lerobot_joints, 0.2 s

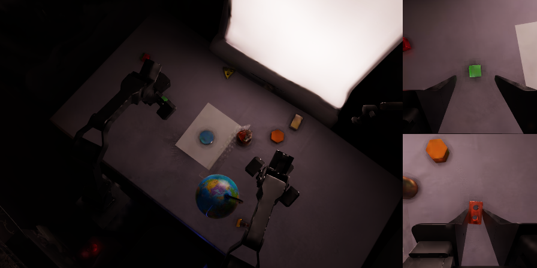R joints 14 114 85 -42 6 15, 436 -159 54, 33 -2 -94, -4 -100 1, 22. L joints 15 108 77 -42 7 20, 403 338 59, 32 -4 -95, -11 -99 0, 75. Camera 118 -104 1297, 22 18 -96, 65 -76 0
{"right_j1.pos": 13.9, "right_j2.pos": 114.3, "right_j3.pos": 84.7, "right_j4.pos": -42.1, "right_j5.pos": 5.5, "right_j6.pos": 15.3, "right_grip.pos": 26, "left_j1.pos": 14.9, "left_j2.pos": 107.7, "left_j3.pos": 77.0, "left_j4.pos": -41.9, "left_j5.pos": 6.8, "left_j6.pos": 20.4, "left_grip.pos": 87}

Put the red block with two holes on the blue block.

{"right_j1.pos": 13.1, "right_j2.pos": 115.0, "right_j3.pos": 88.1, "right_j4.pos": -44.9, "right_j5.pos": 5.1, "right_j6.pos": 14.2, "right_grip.pos": 0, "left_j1.pos": 14.9, "left_j2.pos": 107.7, "left_j3.pos": 77.0, "left_j4.pos": -41.9, "left_j5.pos": 6.8, "left_j6.pos": 20.4, "left_grip.pos": 87}
